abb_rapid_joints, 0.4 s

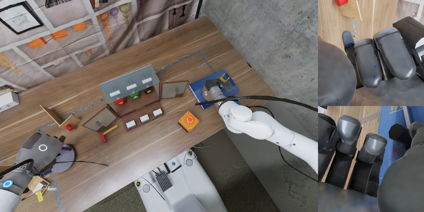R joints -62 -56 -12 -120 -102 20 51, 514 -417 87, 26 -84 -47, -95 -31 4, 41, tips -53 -133 240, -50 -186 240, -11 -127 172, 11 -127 167, 23 -134 139. L joints 38 68 9 -109 50 -40 -37, 551 333 225, 35 51 -78, 84 -55 2, 49, tips -77 136 221, -77 197 222, -32 148 128, -13 151 125, 2 166 111. Camera 351 12 776, 29 -16 -94, -47 -88 0
T_ROB_R: MoveAbsJ [-62.2,-56.5,-12.1,-119.5,-101.7,20.4,50.6], vmax, fine, tool0;
T_ROB_R: g_MoveTo 41.1;
T_ROB_R: Set_thumb [-52.6,-133.4,240.2];
T_ROB_R: Set_index [-50.1,-186.5,240.1];
T_ROB_R: Set_middle [-10.8,-127.3,172.5];
T_ROB_R: Set_ring [10.7,-126.8,166.8];
T_ROB_R: Set_little [22.9,-134.0,139.4];
T_ROB_L: MoveAbsJ [37.6,67.7,8.5,-109.2,49.6,-39.7,-37.3], vmax, fine, tool0;
T_ROB_L: g_MoveTo 48.7;
T_ROB_L: Set_thumb [-77.2,135.7,220.7];
T_ROB_L: Set_index [-76.7,196.6,221.7];
T_ROB_L: Set_middle [-32.2,148.3,127.6];
T_ROB_L: Set_ring [-12.9,150.6,125.2];
T_ROB_L: Set_little [1.7,166.1,111.4];

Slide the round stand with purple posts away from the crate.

T_ROB_R: MoveAbsJ [-64.8,-61.6,-5.7,-127.3,-92.9,25.4,49.4], vmax, fine, tool0;
T_ROB_R: g_MoveTo 43.8;
T_ROB_L: MoveAbsJ [55.2,68.6,-2.9,-109.9,68.5,-44.2,-15.9], vmax, fine, tool0;
T_ROB_L: g_MoveTo 60.2;
T_ROB_L: Set_thumb [-79.1,132.1,220.6];
T_ROB_L: Set_index [-78.8,201.6,221.4];
